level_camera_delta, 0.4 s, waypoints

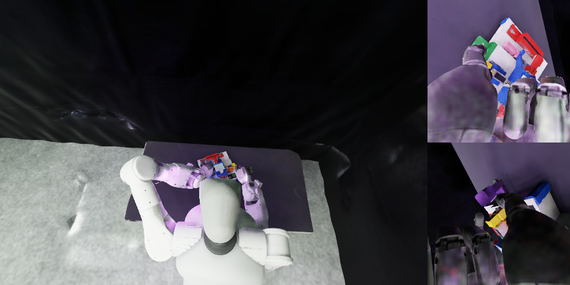R 217 1217 561, 19 67 72, 40 62 -68, 34, tips -41 -73 200, -37 -114 198, -18 -75 99, 1 -78 91, 19 -87 80. L -34 1163 539, -25 69 68, 94 0 35, 80, tips -55 52 200, -56 146 200, -17 75 101, 3 76 93, 21 82 84. Camera 1324, 2 85 53, 100 -2 0

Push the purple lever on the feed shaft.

R504510517499498499503t500500500i500500500 L500500500500500500503t500500500i500499500
